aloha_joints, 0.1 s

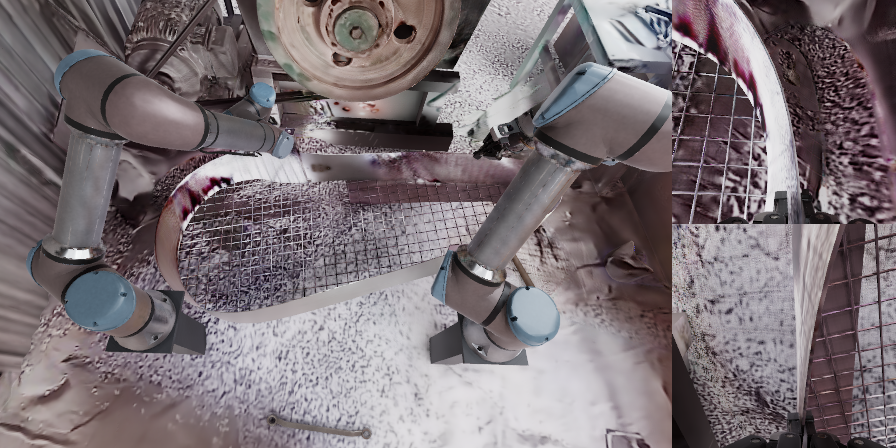R joints 59 -57 103 -121 -64 246, 589 -510 482, 2 50 -87, -99 15 6, 5. L joints 57 -44 93 -130 -71 47, 637 301 393, 3 35 -94, 98 15 9, 11. Camera -168 -29 1447, 44 -1 -90, 3 -100 2
[0.998, -0.762, 1.628, -2.268, -1.246, 0.816, 0.12, 1.035, -0.988, 1.798, -2.111, -1.121, 4.289, 0.05]

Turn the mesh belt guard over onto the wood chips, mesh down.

[1.002, -0.754, 1.624, -2.270, -1.243, 0.819, 0.00, 1.038, -0.985, 1.799, -2.115, -1.121, 4.292, 0.00]
